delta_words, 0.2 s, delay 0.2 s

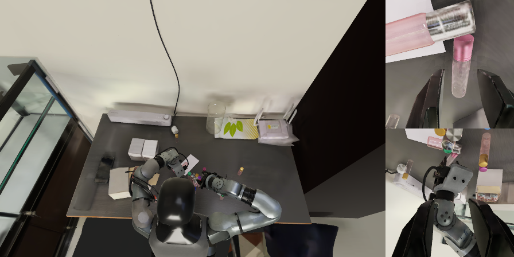R 43 902 344, -48 72 50, -54 21 -82, 31. L -101 1074 470, -8 99 10, -82 0 -58, 32. Camera 1103, 1 83 56, 100 -1 0

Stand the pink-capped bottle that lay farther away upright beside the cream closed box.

R open 1 L left 1 down 12 near 2 tipaway 0 close 1
